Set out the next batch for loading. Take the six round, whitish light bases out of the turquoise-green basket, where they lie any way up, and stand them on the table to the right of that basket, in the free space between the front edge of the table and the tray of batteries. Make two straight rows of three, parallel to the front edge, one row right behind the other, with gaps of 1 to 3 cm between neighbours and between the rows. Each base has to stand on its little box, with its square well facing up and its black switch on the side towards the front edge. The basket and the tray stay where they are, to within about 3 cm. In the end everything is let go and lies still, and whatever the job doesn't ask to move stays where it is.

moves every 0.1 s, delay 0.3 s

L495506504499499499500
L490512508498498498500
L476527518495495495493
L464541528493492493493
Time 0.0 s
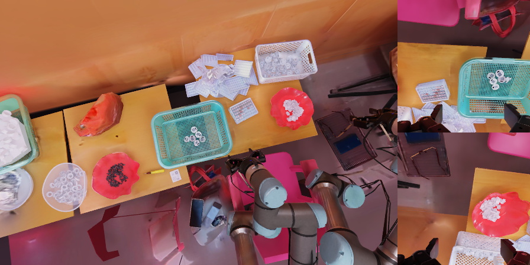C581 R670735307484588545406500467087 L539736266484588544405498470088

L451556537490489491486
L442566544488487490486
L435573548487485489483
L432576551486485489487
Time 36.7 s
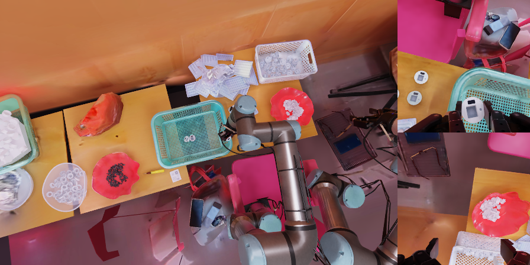C581 R670735307484588545406500467087 L535771287490596473412479458034

L574573502483518484490
L570577503484518484490
L559571502487515486490
L549564501489512488490
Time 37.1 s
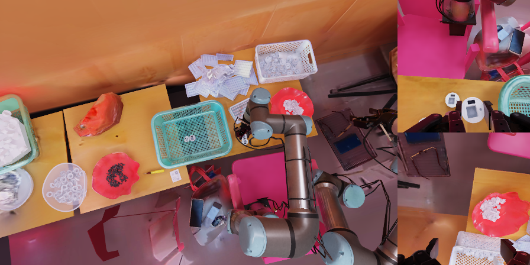C581 R670735307484588545406500467087 L556782288496592460404485476034

L534551500492508492490
L522540500495505495490
L513528500497503497490
L507519500
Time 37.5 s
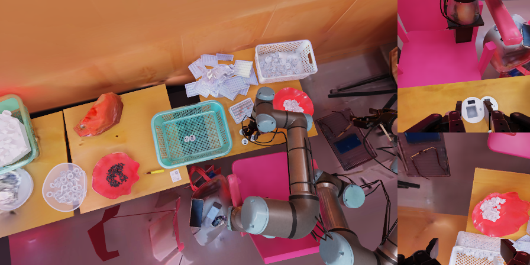C581 R670735307484588545406500467087 L571799288500587450401495490034

L504511499
L502506499
L501503499
L501502500
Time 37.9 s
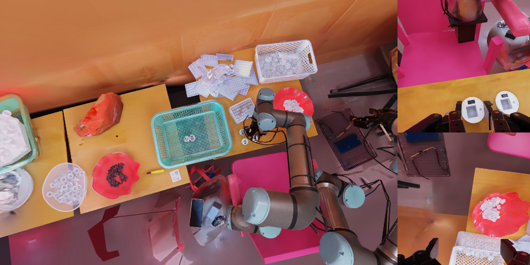C581 R670735307484588545406500467087 L574806288501585447400497493034

hold
hold
hold
hold
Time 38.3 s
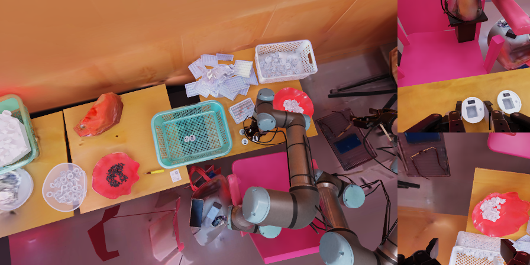C581 R670735307484588545406500467087 L575808288502585447400498493034

hold
L500500500500500500514
L500500500500500500508
L500500500500500500508
L500500500500500500508
L500496500500500500508
L500492499
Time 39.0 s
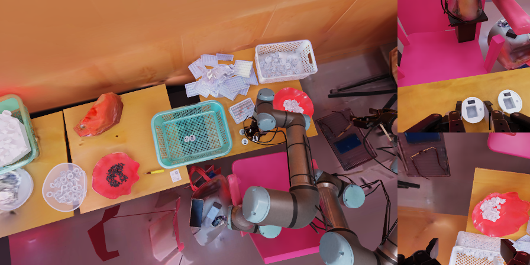C581 R670735307484588545406500467087 L575808288502585447400498494034

L495479500501502499500
L490466501502505498500
L475449502505512496500
L460437502508519494500
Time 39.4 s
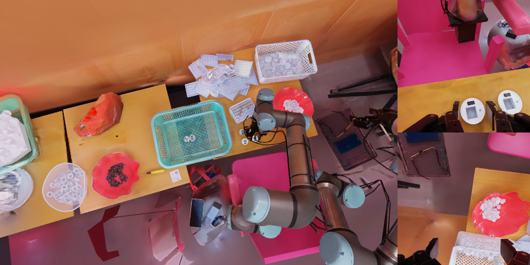C581 R670735307484588545406500467087 L575808288502584446400498494041

L445427503511527492500
L433420503512532491500
L423423503513536491500
L416428503513539492500
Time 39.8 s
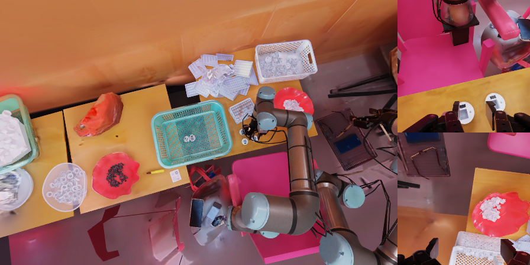C581 R670735307484588545406500467087 L570798289500586449400501502041

L407444503512541493500
L400459503512541494500
L396484503511542496500
L394503504511542497500
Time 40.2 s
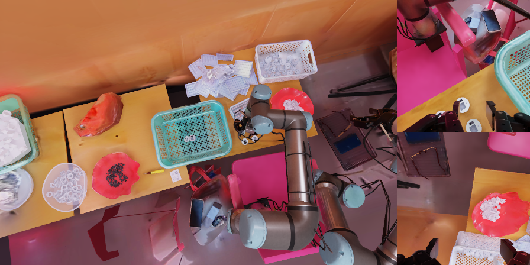C581 R670735307484588545406500467087 L553780290494591460405507531041

L396526503509543499504
L400544502508543500500
L407554502507541501505
L414560502506539502505
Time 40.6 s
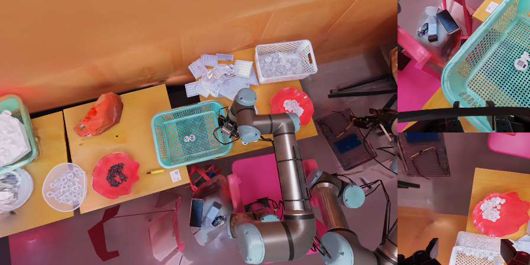C581 R670735307484588545406500467087 L529774292486595472422507563041

L430552501505532503500
L445543500503525503500
L464528499502517502500
L478517499501510501500
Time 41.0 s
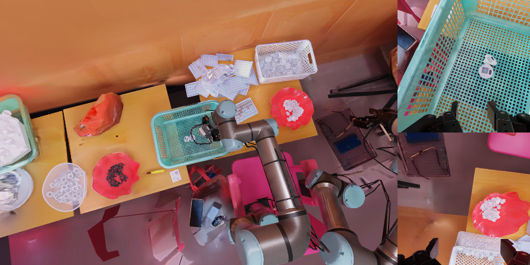C581 R670735307484588545406500467087 L506786293479597485448502586046

L488509499500505501500
L493504499
L496502499
L498501499
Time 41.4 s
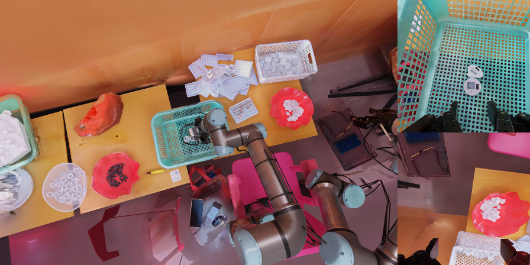C581 R670735307484588545406500467087 L496794293475596491463499593046

hold
hold
hold
L495505498501500499500
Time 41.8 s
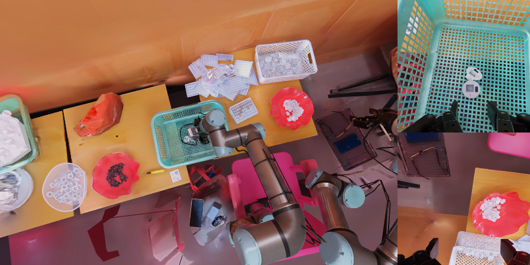C581 R670735307484588545406500467087 L495795293475596491465499594046

L490510496502500499500
L483521494503500498500
L478530492504500497500
L480534493503500497500
L483535494503500498500
L488529496
L492522498
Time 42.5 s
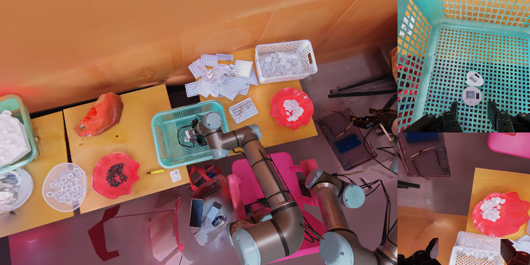C581 R670735307484588545406500467087 L492798292476597493465498594046

L495514499500500499460
L498509500500500500460
L499505500500500500460
L500503500
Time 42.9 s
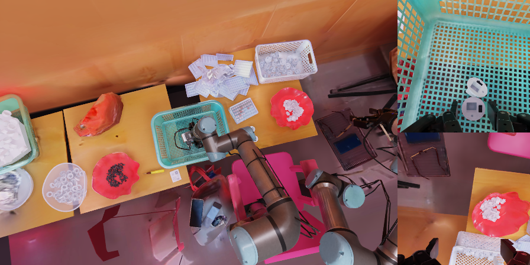C581 R670735307484588545406500467087 L488806291477597495465497593046

L500501500500500500461
L500501500500500500466
L500501500500500500466
L500501500500500499466
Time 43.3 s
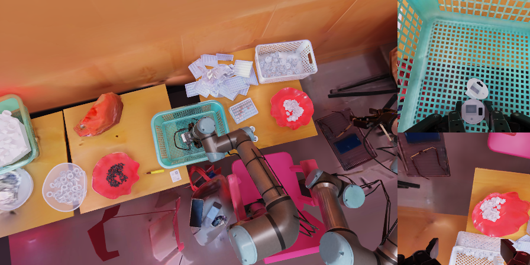C581 R670735307484588545406500467087 L487808291477597495465497593035

L500497500
L501492500
L506480501501495499490
L512468502502490500490
L528454506506475500490
L544444508509461499490
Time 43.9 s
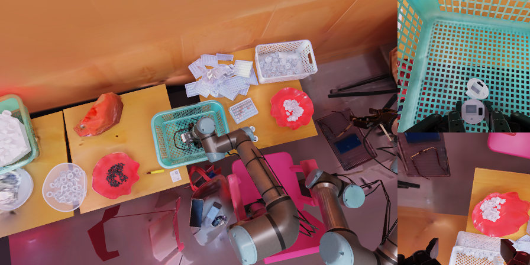C581 R670735307484588545406500467087 L487808290477597495464497593035

L561436511513445499490
L574431513515433498490
L584432514516425498490
L590434515516421497490
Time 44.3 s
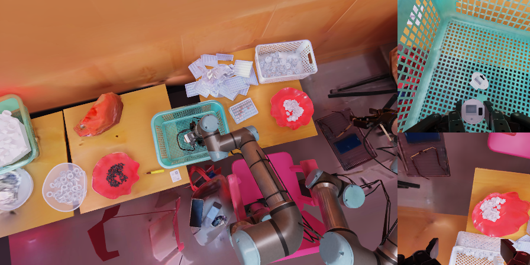C581 R670735307484588545406500467087 L493799291479598494448494585035

L598444516515417497490
L606453517514413497490
L614469518514409496490
L621482519513405496490
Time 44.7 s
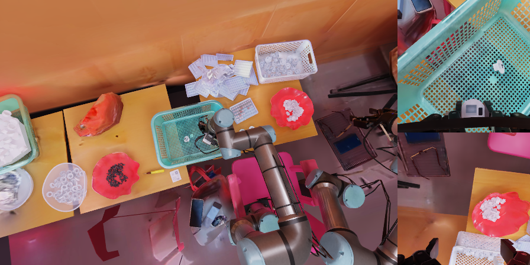C581 R670735307484588545406500467087 L510784294483598495412487545035

L625501520512401496490
L628518520512397495490
L629540519510393495490
L630558519509388494490
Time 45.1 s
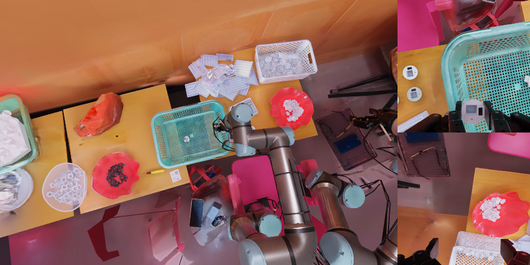C581 R670735307484588545406500467087 L530776297487599496402487489035

L629572519508386494490
L629583518507383494490
L620587516505390494490
L611588514504397494490
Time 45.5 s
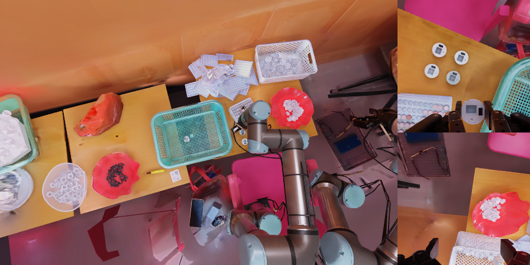C581 R670735307484588545406500467087 L550780301492600497423492437035

L593581511503413494490
L576573507502429495490
L558560504501446496490
L540545502501463497490
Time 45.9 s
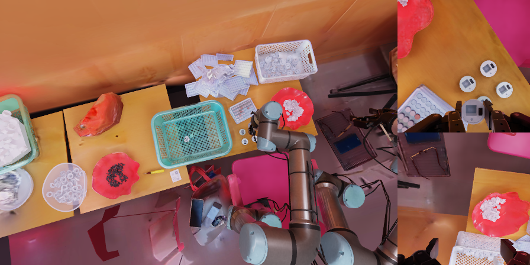C581 R670735307484588545406500467087 L569792304496600498471497404035

L523527500500479498490
L512514500500490499490
L506507500500496499490
L503503500
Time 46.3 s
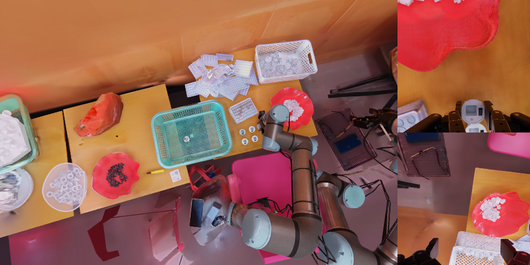C581 R670735307484588545406500467087 L582805306500600499516499401035

L502501500
hold
hold
hold
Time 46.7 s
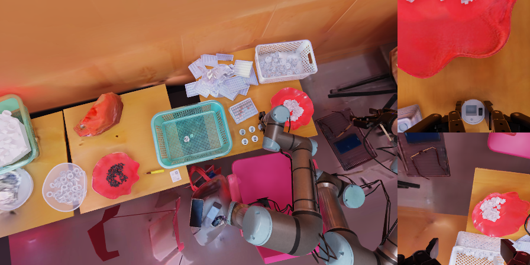C581 R670735307484588545406500467087 L585809306501600499524499403035

L501500500500500500514
L501501500500500500508
L500501500500500500508
L500501500500499500508
L500497500500500500508
